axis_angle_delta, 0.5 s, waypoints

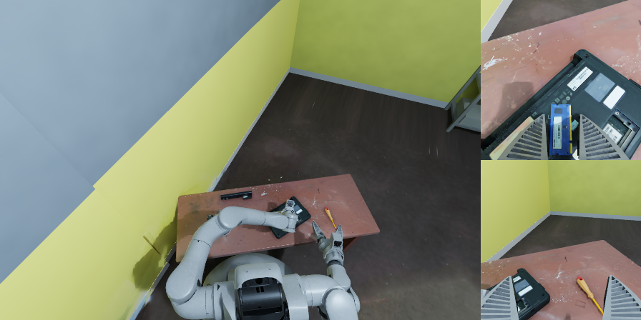R 332 -416 218, 89 -24 -40, -27 -96 -1, 119. L 490 -257 53, 51 -16 -85, -34 -94 -3, 42. Camera -111 44 1382, 62 -4 -78, -10 -100 -2

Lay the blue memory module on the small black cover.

right rotation: 1.00 0.00 -0.07 0.1
left position: -0.1 0.3 -0.3; rotation: 0.69 0.23 -0.68 0.1; gripper: 4.2
